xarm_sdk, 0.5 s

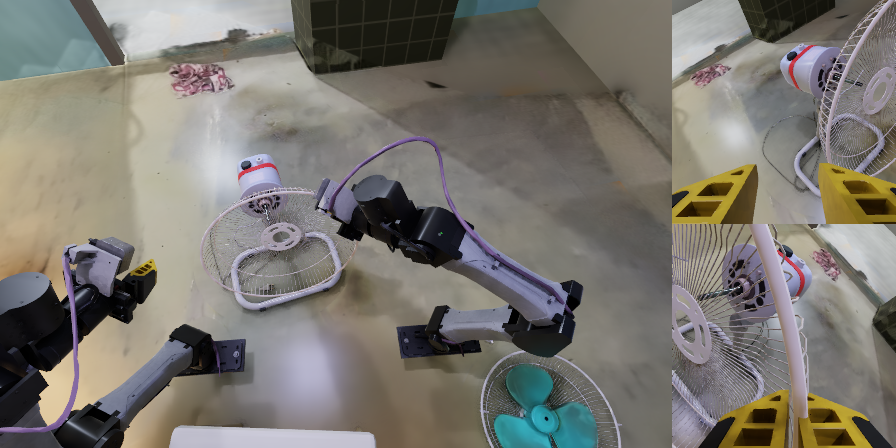R 219 -53 487, 66 56 -49, 75 -50 44, 2. L 90 285 553, 85 -30 -43, -43 -88 -22, 35. Camera -165 -34 1088, 49 -3 -87, -7 -100 -1
right.set_servo_cartesian([219.1, -52.5, 486.8, 138.1, -48.7, 90.4])
right.set_gripper_position(19)
left.set_servo_cartesian([89.6, 284.6, 553.3, -153.0, -60.9, -49.9])
left.set_gripper_position(314)

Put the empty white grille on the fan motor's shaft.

right.set_servo_cartesian([215.6, -42.4, 502.6, 138.1, -53.5, 92.3])
right.set_gripper_position(0)
left.set_servo_cartesian([89.7, 284.6, 553.3, -153.1, -60.8, -49.8])
left.set_gripper_position(306)
